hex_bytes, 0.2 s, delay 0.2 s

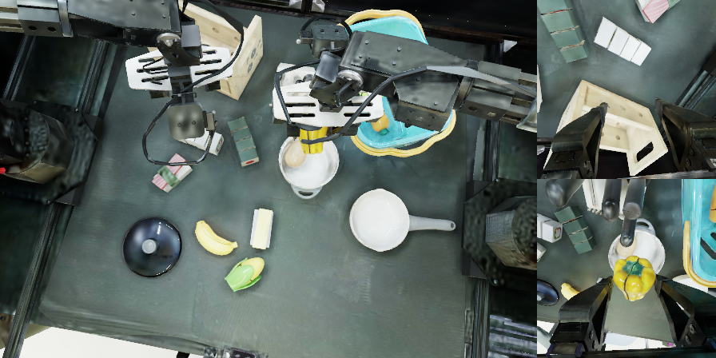R 72 540 187, -9 100 1, 100 9 3, 48. L -147 566 276, -13 99 7, -97 -11 -20, 59. Camera 699, 0 98 20, 100 0 0

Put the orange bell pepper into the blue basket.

8568BD7B97E37F77A65728CD81981E8197F37981C3
